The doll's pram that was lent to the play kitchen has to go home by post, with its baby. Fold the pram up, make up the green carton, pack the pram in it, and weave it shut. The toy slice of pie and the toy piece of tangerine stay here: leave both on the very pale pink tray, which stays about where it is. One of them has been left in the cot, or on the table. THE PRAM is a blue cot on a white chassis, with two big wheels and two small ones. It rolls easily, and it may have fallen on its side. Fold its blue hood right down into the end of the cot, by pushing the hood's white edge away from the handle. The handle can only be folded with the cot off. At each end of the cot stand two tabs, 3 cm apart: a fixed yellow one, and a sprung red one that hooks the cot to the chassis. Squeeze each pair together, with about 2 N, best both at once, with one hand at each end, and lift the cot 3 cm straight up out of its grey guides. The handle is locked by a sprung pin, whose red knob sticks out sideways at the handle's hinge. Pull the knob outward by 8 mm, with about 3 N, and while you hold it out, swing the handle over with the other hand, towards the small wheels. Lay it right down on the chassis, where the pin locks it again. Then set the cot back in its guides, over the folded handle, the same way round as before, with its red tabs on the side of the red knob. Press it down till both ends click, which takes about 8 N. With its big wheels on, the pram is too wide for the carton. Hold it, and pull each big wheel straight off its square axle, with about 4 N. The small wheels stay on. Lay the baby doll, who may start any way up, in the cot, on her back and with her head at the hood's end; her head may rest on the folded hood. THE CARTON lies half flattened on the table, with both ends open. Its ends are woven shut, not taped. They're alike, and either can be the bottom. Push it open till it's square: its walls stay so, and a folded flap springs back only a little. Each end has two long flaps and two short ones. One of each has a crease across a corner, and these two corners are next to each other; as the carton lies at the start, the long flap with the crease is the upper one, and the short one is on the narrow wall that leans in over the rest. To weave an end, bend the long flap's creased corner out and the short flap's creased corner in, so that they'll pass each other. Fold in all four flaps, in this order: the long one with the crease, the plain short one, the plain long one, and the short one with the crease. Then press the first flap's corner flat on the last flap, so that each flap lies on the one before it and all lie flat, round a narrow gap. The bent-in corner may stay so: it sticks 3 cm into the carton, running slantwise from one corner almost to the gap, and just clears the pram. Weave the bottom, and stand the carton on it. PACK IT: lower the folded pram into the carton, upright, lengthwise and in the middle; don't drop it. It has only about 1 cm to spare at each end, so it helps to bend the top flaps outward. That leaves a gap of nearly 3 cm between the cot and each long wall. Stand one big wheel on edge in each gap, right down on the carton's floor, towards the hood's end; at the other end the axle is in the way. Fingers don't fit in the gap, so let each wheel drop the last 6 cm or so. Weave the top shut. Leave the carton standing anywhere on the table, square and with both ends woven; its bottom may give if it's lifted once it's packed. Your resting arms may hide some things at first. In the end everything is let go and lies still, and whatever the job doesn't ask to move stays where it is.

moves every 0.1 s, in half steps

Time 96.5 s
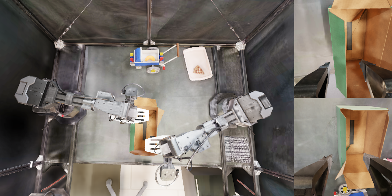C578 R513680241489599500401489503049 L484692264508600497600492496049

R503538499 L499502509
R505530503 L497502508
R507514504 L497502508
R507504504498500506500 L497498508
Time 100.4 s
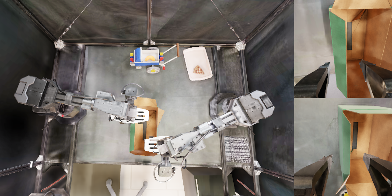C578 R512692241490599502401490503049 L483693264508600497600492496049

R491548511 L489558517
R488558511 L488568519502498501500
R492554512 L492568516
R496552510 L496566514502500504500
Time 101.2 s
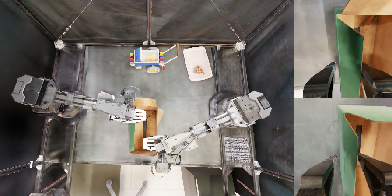C578 R511707242491600503400491503029 L480707265508600497600492497029

R504488505501502503480 L484500506502500501480
R504484505500502504486 L483500504502500501487
R504484505500500504480 L482500503502502501480
R505484503500500504486 L481502504502500501486
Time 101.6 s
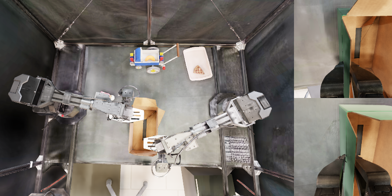C578 R511707242491600503400491503003 L478706266508600497600492497003

R505482503 L486504503
R502482504 L492506502
R507484500499498516500 L492508502502500489500
R511486498499498531500 L489510502502500478500
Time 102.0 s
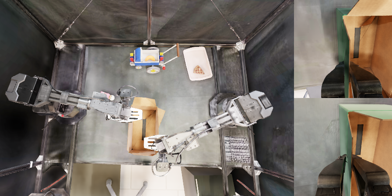C578 R511708242487599503401487503003 L477706266513599496599487497003

R514488497500498538498 L487510501502502471498
R513488494500498540498 L487512501502502468498
R514490497501500539498 L486516500502502468498
R515492495501498539498 L486516500502502468498
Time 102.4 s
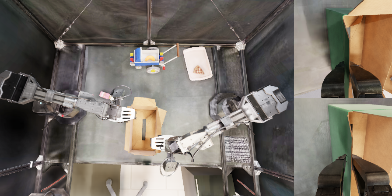C578 R512708242465594504406465503002 L476707266535594496594465498003

R517494496501498539498 L486520500502500468498
R515494498501498539498 L487520501503500469498
R515494495501496524498 L487520501505502482524
R512492496500496512498 L489520502505502496524
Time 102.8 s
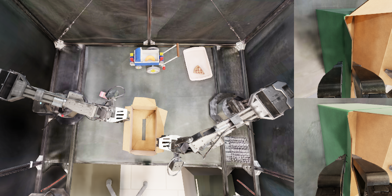C578 R513708243449586505414449502002 L475707266550586496586450499016

R510492495 L494516501503502502517
R507492497 L499512502
R505492496 L497512501
R505492496 L499510502
R506490494 L497510501
R503490495 L487514501
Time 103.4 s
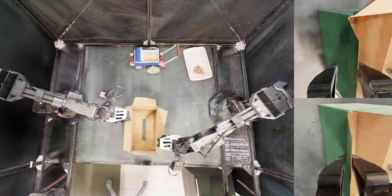C578 R514708243448585505414448501002 L474708266550586496586450498025

R505492496 L477516502
R505492496 L470520502
R508492495 L466520502
R508494495 L463524502504500505500
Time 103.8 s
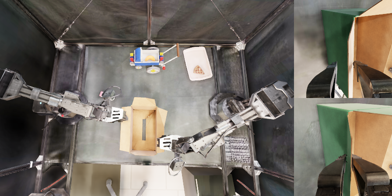C578 R513708243448585505415448501002 L470708266552585496586448499027

R508494495 L463526502503502507500
R508492495 L472526503503502507500
R508492495 L485522502503502507500
R508494495497500501524 L490520501506502506500
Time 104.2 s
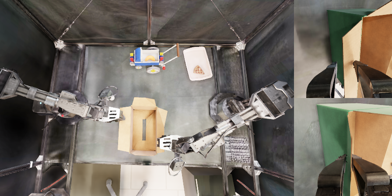C578 R513708242448585505415448501005 L467709266552586496586448499027

R508492495497500501524 L493518500506502506500
R508492495499500502517 L493518500504502505500
R505490496 L496516502
R505492496 L494518501503502507500
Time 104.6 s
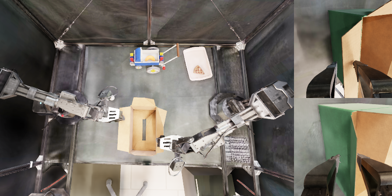C578 R514708242449586505414449502025 L467709266551586496586449499027

R504490498 L497516501
R504492498 L496516502
R528446494 L492486502503502502500
R550404489497498505500 L486458500
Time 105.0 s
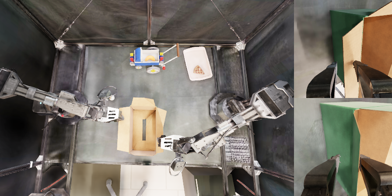C578 R516706243450586506414449502025 L465708267550586496587450499027

R539410487496498507500 L487450499
R516442489496498507500 L490460496
R503472495 L494474498
R500478496498498506500 L497480498
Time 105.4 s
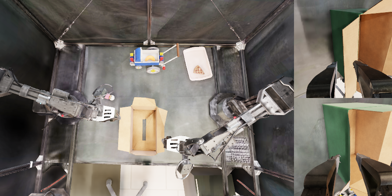C578 R520699242449586505414449503025 L462701267550587497587450499027

R499478497498498506500 L498484499
R498478496498498506500 L499484497
R500478496498498506500 L501488498
R499478494498498506500 L504494498
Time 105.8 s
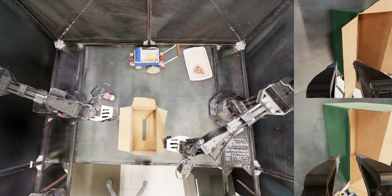C578 R520699242449586505414449503025 L461699267550587497587450499027

R499478494498498506500 L506498499
R500480496497498508500 L506496499501502498500
R503482499496498507500 L503492499
R502480497496498507500 L504494500
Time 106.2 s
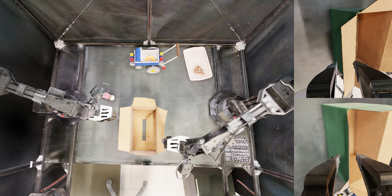C578 R520698242448586505414448502025 L461698267551586496586449499027

R503486499 L504500500
R504488500 L507500500
R504488500 L507500500
R502486501 L506502499
R503486499 L507502500
R503486499 L507502500
R502486501 L507502500
R502486501 L507502500
R503486499 L507502500
R502486501 L507502500
R502486501 L507504500
R502486501 L507502500
R502486501 L507502500
R503486499 L507504500
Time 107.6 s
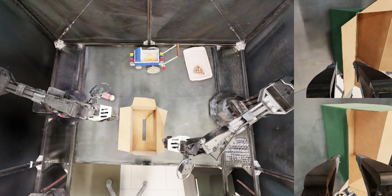C578 R520697242448585504415448503025 L461697267551586496586449499027

R500490500 L507502500
R501496498 L507502500
L507502500
L507502500
L507502500
R501496498 L507502500
L507502500
L507504500
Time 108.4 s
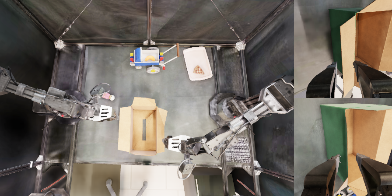C578 R520697242447585504415447503025 L461697267551586496586449499027

L504504500
L504504500
L504504500
L504502500
R481486519499510497500
R462472537497522493500
R448464552497528493500
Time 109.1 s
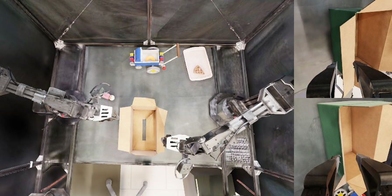C578 R518694244449586506415448509025 L461697267551586496586449499027

R446466565496532491500 L502504501
R449470569496534491500
R456476562495528492500
R456484565494530491500
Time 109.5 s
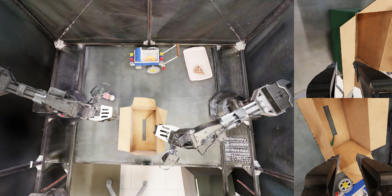C578 R510689255455588512416453525025 L461698267551586496586449498027

R453488570494532491500
R459494564495530492500
R461496568494530491500
R463498573494530491500
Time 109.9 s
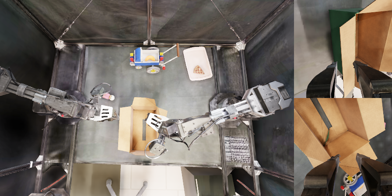C578 R504688265462591517419458541025 L461698267550586496586449498027

R466500568493528493500
R468500577493530493500
R469502578493532493500
R471502574493530493500
